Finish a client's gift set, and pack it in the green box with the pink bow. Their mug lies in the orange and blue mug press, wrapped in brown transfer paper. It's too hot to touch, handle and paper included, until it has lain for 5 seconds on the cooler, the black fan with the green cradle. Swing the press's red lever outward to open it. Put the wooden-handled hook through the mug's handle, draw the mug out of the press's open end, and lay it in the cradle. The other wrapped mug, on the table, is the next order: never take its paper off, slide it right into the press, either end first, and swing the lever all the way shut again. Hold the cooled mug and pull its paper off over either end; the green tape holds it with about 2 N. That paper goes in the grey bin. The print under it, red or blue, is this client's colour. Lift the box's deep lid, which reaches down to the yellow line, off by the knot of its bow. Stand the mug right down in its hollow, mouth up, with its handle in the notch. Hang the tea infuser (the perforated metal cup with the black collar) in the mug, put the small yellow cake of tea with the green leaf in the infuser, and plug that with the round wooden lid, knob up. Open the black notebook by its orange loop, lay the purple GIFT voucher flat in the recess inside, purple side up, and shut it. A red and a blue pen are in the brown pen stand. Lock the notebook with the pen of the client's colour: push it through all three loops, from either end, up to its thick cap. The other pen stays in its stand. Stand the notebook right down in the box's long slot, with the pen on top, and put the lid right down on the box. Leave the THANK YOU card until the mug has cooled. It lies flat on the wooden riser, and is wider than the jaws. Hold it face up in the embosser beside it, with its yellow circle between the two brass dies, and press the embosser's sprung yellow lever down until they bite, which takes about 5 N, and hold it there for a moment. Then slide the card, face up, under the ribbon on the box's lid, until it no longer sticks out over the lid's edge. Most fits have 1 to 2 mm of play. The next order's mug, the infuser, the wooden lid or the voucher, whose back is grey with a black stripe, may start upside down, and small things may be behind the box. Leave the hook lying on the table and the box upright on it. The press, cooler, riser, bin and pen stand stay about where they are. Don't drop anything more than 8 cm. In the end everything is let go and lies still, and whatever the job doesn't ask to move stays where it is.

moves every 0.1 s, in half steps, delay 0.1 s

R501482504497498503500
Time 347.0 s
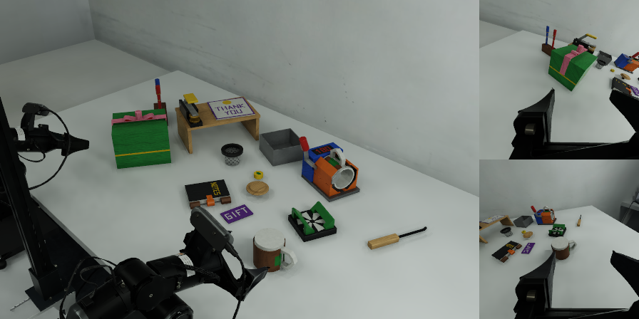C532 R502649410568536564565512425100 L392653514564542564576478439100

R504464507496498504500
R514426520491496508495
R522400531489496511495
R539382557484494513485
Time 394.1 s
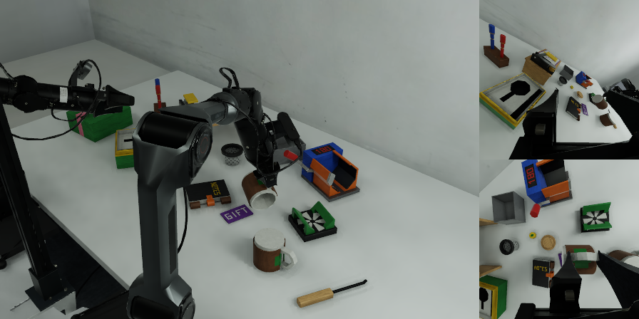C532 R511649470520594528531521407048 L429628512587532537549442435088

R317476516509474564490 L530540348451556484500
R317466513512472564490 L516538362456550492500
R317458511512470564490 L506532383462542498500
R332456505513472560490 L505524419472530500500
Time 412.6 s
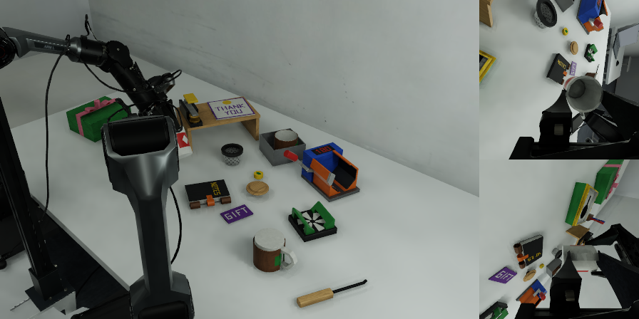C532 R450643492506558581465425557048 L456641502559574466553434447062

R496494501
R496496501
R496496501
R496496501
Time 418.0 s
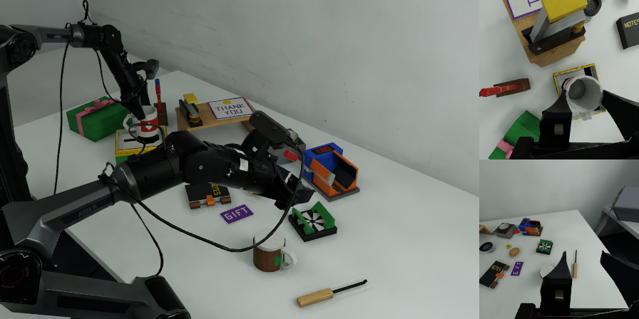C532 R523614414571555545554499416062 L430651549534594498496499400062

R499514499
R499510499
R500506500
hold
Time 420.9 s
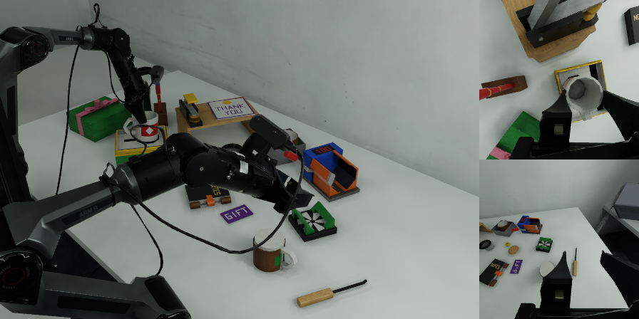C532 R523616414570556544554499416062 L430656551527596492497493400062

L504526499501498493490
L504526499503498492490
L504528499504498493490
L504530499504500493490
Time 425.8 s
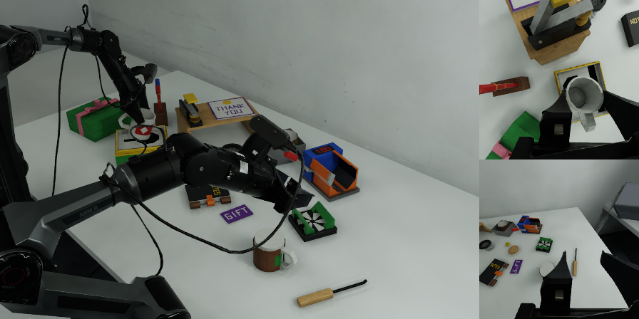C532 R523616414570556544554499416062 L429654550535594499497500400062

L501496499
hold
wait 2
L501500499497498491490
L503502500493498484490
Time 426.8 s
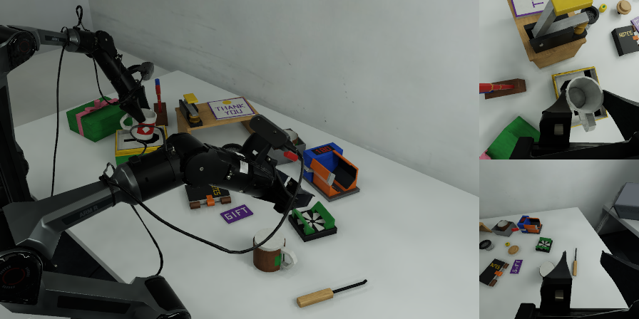C532 R523616414570556544554499416062 L430653549546589493500492400062

L506508503492496480490
L506512503493496482490
L503518503494498489490
L500526503497498494490
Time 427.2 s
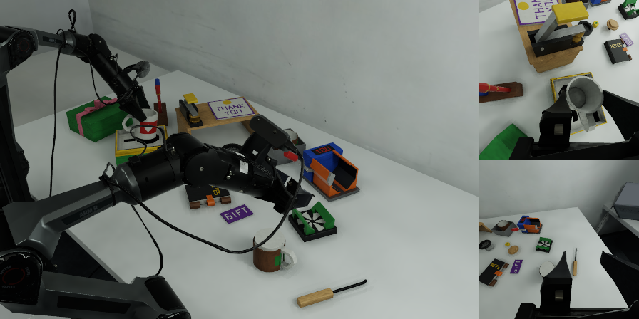C532 R523616414570556544554499416062 L431653549556583490501488401062

L500528506
L499528507
L501522510
L504520510
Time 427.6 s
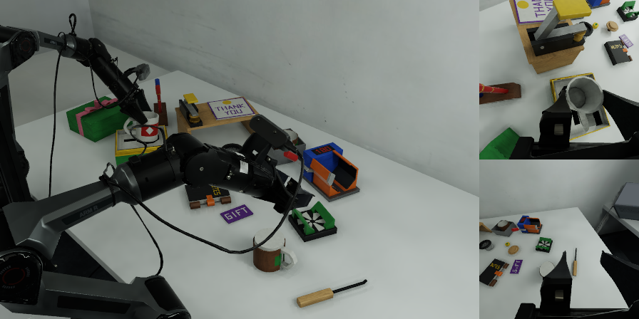C532 R523616414570556544554499416062 L431655549557581489501487401062

L504518510
L506514511
L504516510503498497490
L501518507506498494490
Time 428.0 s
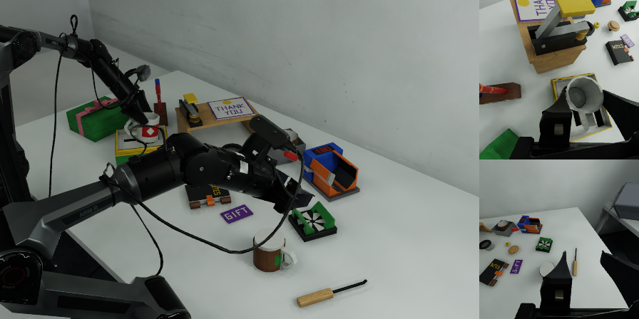C532 R523616414570556544554499416062 L431656550557581489501486401062

L499520504507500496490
L496522504507498496490
L497522503507498496490
L497524503510498496490
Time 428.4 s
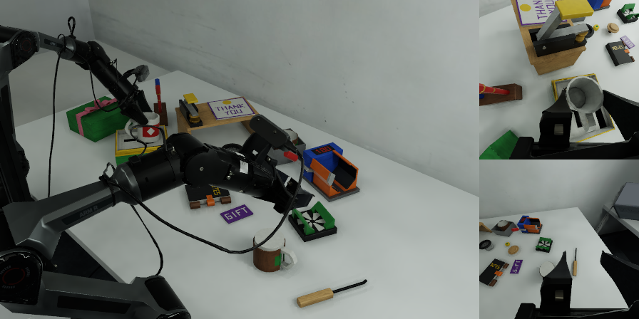C532 R523616414570556544554499416062 L431656550560579491501488401062

L497526503510498496490
L497526503509498497490
L496530501509498497490
L496532501510498496490
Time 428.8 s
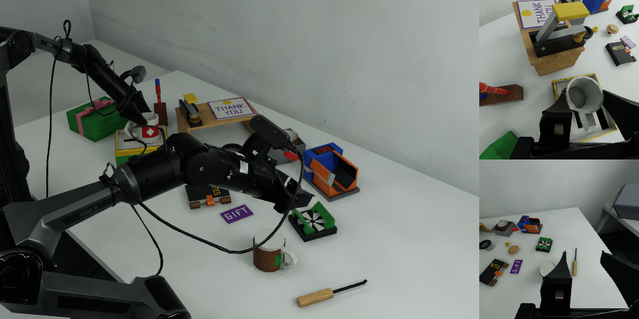C532 R523616414570556544554499416062 L431656549563577494500492400062

L494532500511498494490
L494534500510498496490
L493544501507498499490
L493552501
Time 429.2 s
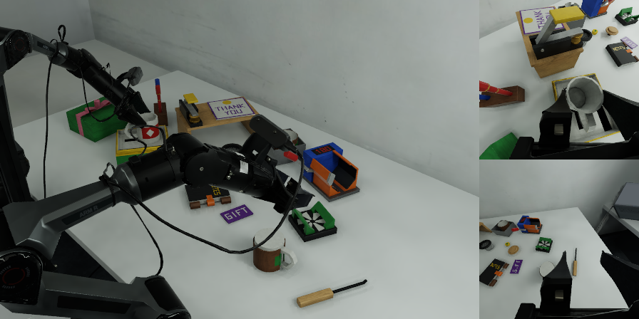C532 R523616414570556544554499416062 L430656549568573498500497400062

L493564501
L493574501503498506490
L490572501501498510490
L487572501498498513490
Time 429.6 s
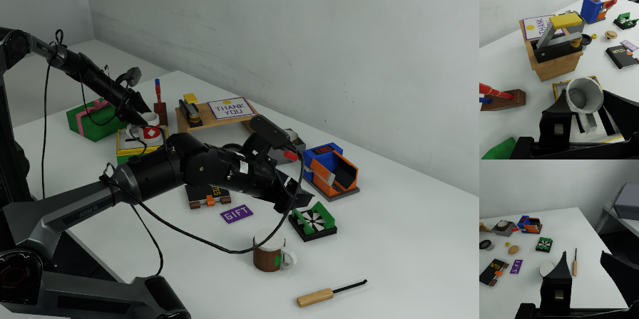C532 R523616414570556544554499416062 L432656549572569500500500400062

L483570500498498516490
L482570498500498517490
L482570498498498518490
L480572497498498518490
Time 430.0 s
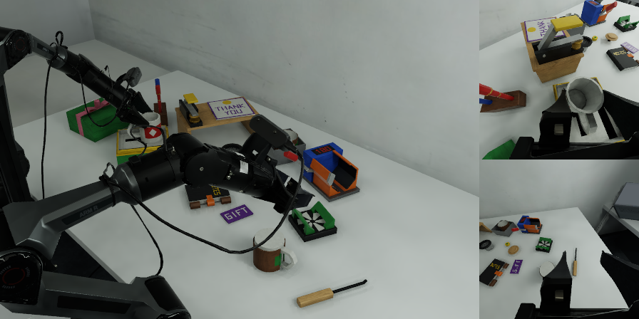C532 R523616414570556544554499416062 L432656549573568500501500400062

L480570497498498518490
L480570497498500518490
L480572497498500518490
L480572497498498518490
L480570497498498518490
L480570497498500518490
L480572497498500518490
L500500500500500500490
hold
L499510499
L497510503
L491504503501500507490
L484498501501500513490
L480492500500500517490
L479488498501500518490
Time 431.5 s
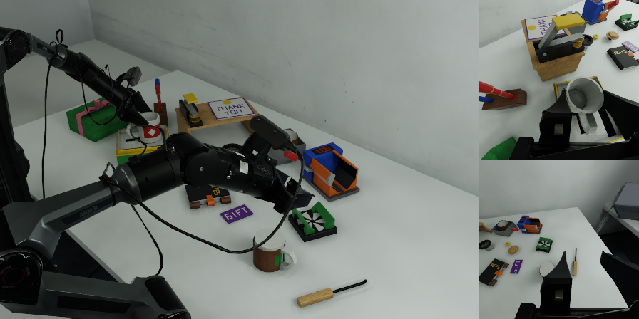C532 R523616414570556544554499416062 L431656550571571500501499400062

L486492497500500514490
L492496494499502507490
L496500493
L499500493
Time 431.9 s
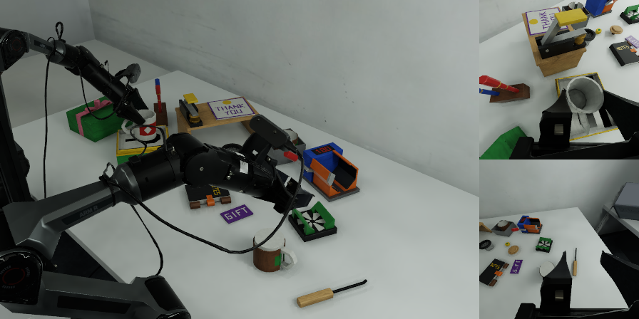C532 R523616414570556544554499416062 L429655550566575501502499400062

L499500496
hold
hold
hold
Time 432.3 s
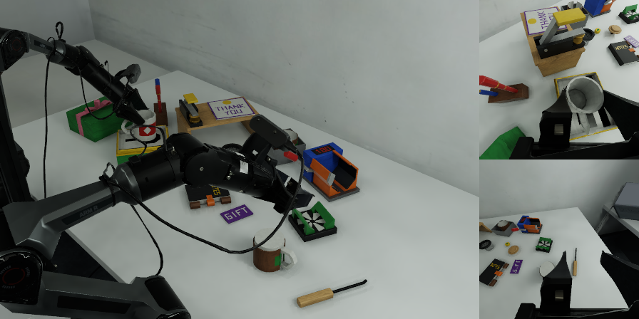C532 R523616414570556544554499416062 L429655550566575500501499400062

L501496499
L501492499
L503490497500500497490
L503494497
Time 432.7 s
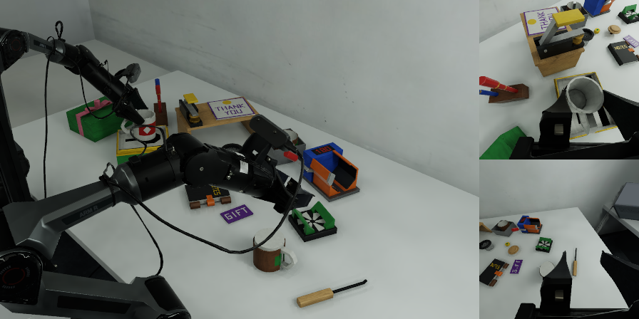C532 R523616414570556544554499416062 L429654550566575500501499400062

L501498499
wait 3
L508500503491498503490
L514502506483498505490
L515508507480498508490
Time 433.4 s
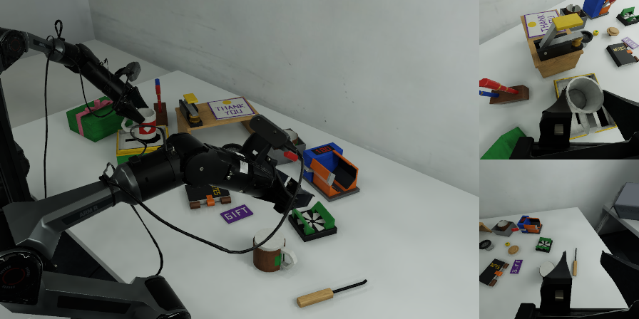C532 R523616414570556544554499416062 L430653550566575499501498400062

L511518503482500510490
L504526499487500510490
L501528499493500507490
L501526501
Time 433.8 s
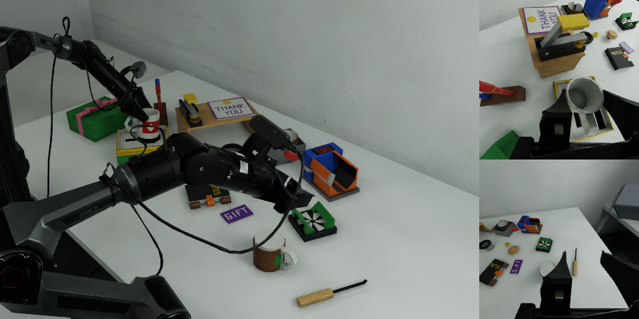C532 R523616414570556544554499416062 L432654551564576494502490401062

L503524503
L506520506
L507518510
L507516510
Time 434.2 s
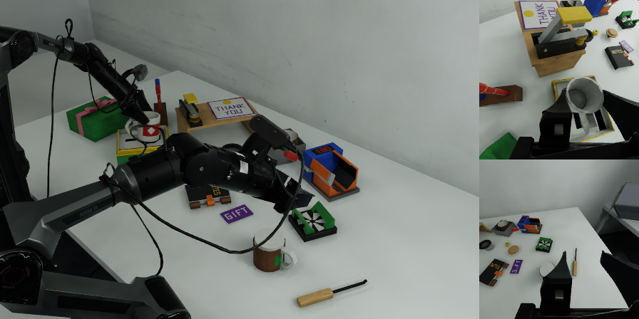C532 R523616414570556544554499416062 L432656550563577492502488401062

L506514511503500500490
L504514510506498497490
L503516509507498496490
L500518506506498494490
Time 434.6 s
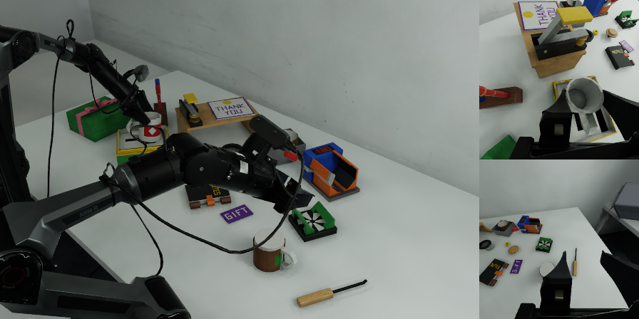C532 R523616414570556544554499416062 L433656550564576492501489401062

L497520503506498494490
L497522503507498496490
L500522503507498496490
L500524503507498496490
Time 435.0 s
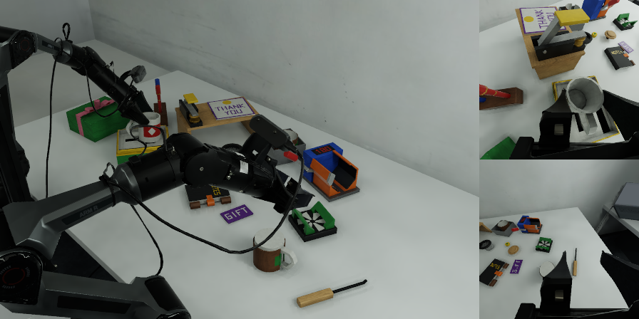C532 R523616414570556544554499416062 L432656550567574493500491400062

L500526503506498497490
L497528503507496496490
L494528500507496496490
L494530500509496497490
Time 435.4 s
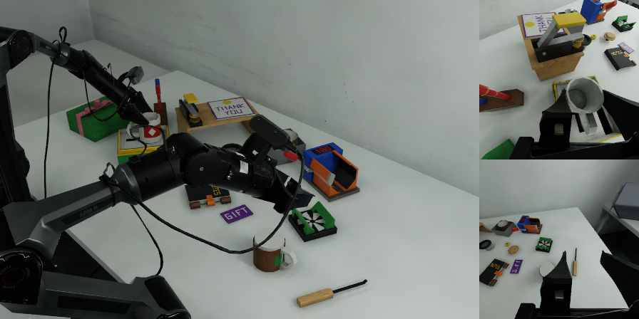C532 R523616414570556544554499416062 L432656550571570496500494400062

L493532499509498497490
L493542501507498499490
L493550501
L493560501503498506490
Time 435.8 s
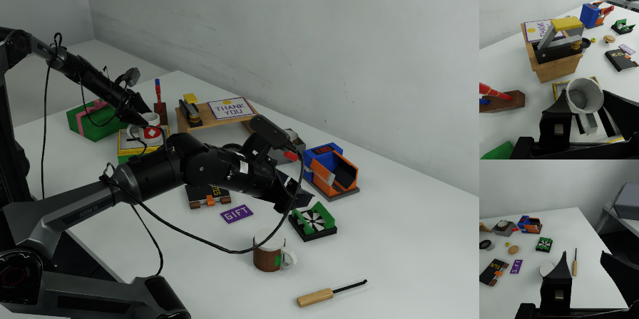C532 R523616414570556544554499416062 L432656549575566499500498400062

L493572501500498508490
L491570503498498513490
L489568503497496514490
L486568500497498517490
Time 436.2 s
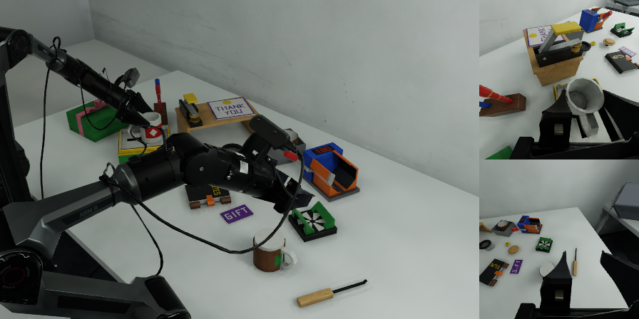C532 R523616414570556544554499416062 L433656550578563500500500400062

L486570500497498517490
L486568500497498517490
L486568500497498517490
L486568500497498517490
L486568500497498517490
L486568500497498517490
L486568500497498517490
L486568500497498517490
L486570500497498517490
L486568500497498517490
L500500500500500500490
hold
L499508499
L497510503
L493504501499498507490
L489498503498498513490
L483492503498496516490
L482488504500496517490
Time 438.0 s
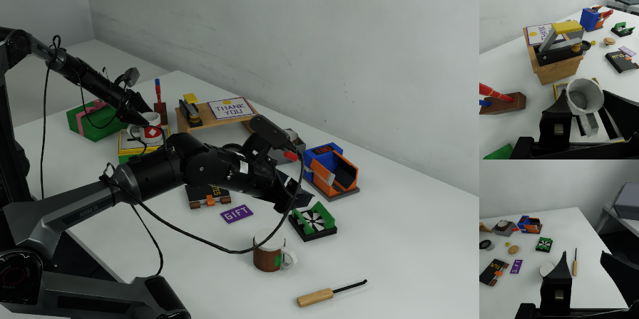C532 R523616414570556544554499416062 L432656550576565500501499400062

L487492504501498513490
L493498504500498508490
hold
hold
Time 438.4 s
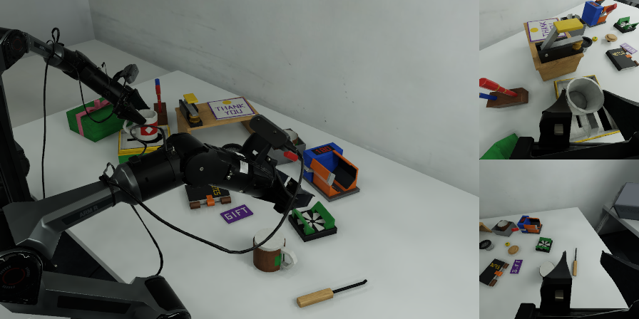C532 R523616414570556544554499416062 L430654550572569500502499400062

hold
L501498501
L500494500503500500490
L500490500
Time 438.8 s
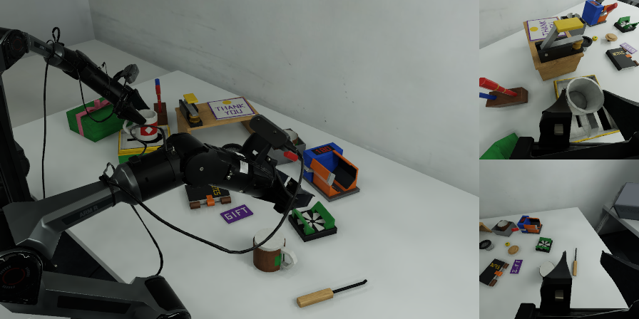C532 R523616414570556544554499416062 L430654550572569500502499400062

L500494500
hold
hold
hold
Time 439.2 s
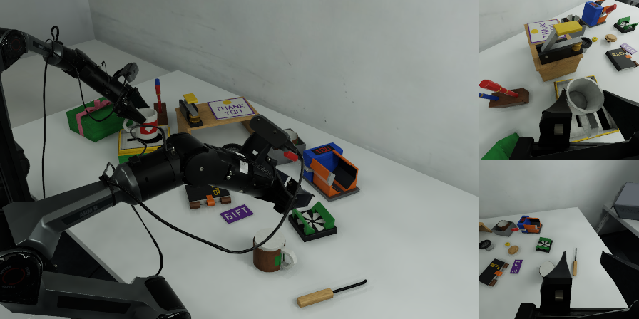C532 R523616414570556544554499416062 L430653550572569501502500400062

hold
L504506501499500499490
L510510502
L511514503
L511516503
L508518506
L504518507
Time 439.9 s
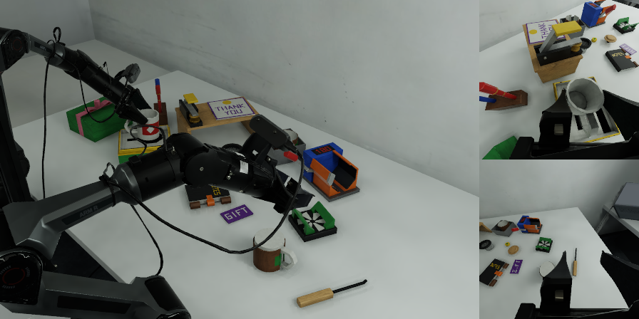C532 R523616414570556544554499416062 L432654549573569500501499400062

L501518504
L501518504
L500516503
L499516501
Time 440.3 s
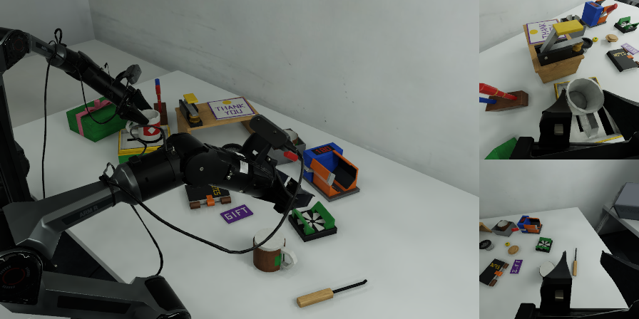C532 R523616414570556544554499416062 L432655550573568501501500400062

L501516501
L504516501
L507516501
L507514501
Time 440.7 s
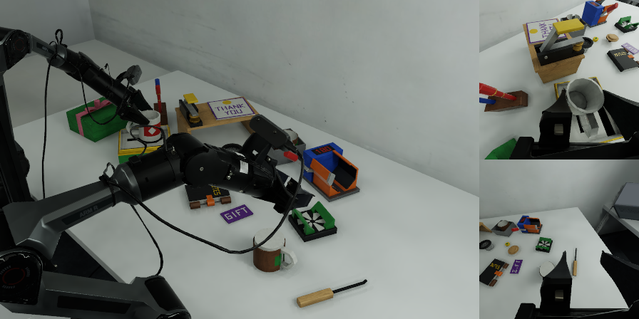C532 R523616414570556544554499416062 L432655550573569501501500400062

L508512503
L508512506
L506510506
L504508507
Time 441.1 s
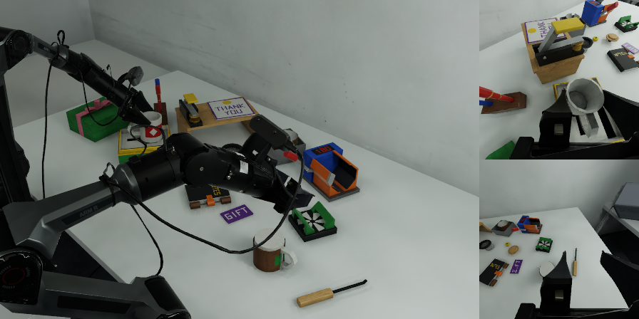C532 R523616414570556544554499416062 L433656550573569500501500400062

L503512506
L503514506
L503516506
L503518506
L503520506
L501524504
L500522506
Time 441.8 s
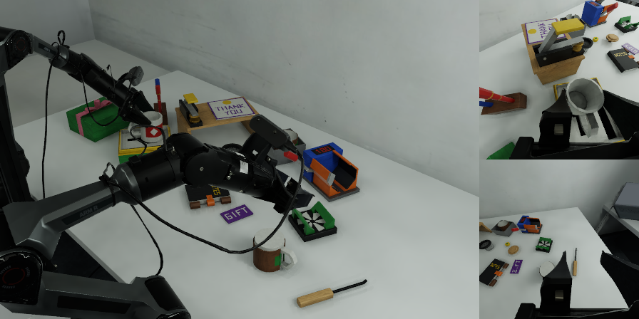C532 R523616414570556544554499416062 L434656550573568501501500400062

L499522504
L497522503
L497522503
L497522503
L497522503
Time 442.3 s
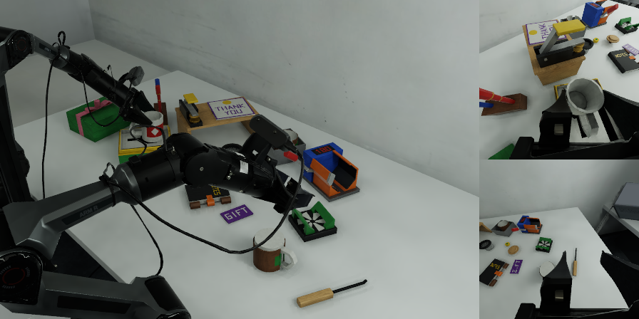C532 R523616414570556544554499416062 L434656550574568501501500400062

L496520501
L496518499
L496518499
L494516497
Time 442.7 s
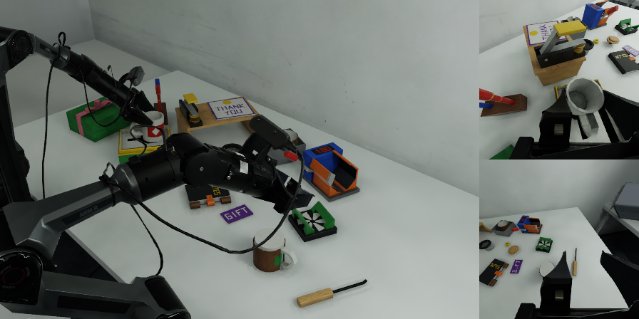C532 R523616414570556544554499416062 L435656550574567501501500400062

L494516497
L494516497
L494516497
L494516497
L494516497
L494516497
L494516497
L494516497
L493518499497500506490
L492518500497500506490
L490518498497500506490
L489518500497500506490
L487518498497500506490
L486518497497500506490
L486518497497502506490
L484518496497502506490
L484518496497500506490
L486518497497500506490
L486518497497500506490
L484518496497500506490
L484518496497500506490
L487518496497500506490
L487516496
L489516497
L490516496
L490514496
L490516496
L490516496
L490514496
L490516496
L490514496
L490514496
L490512496497502506490
L490508496499502507490
L492502497499502507490
L490500498499500507490
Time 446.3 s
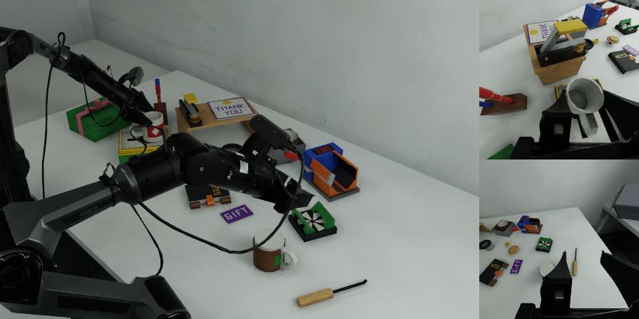C532 R523616414570556544554498416062 L434656551574567501502499400062

L493496499499500507490
L493492499499500507490
L493492499499500507490
L493494499
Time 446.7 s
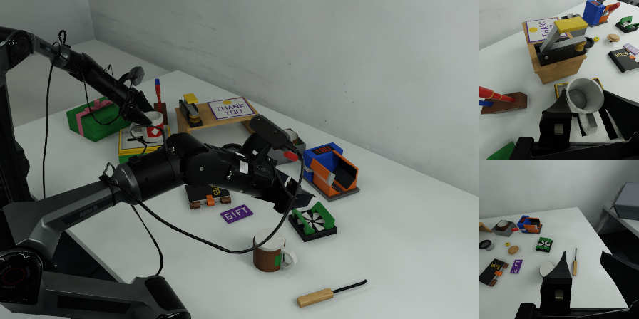C532 R523616414570556544554498416062 L434656551572569500501499400062

L494494500
L494494500
L494494500
L494494500
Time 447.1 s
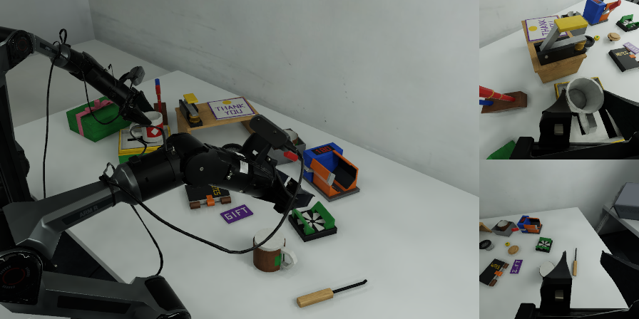C532 R523616414570556544554498416062 L433656551571570500501499400062

L497494500
L497494500
L500494500
L500494500
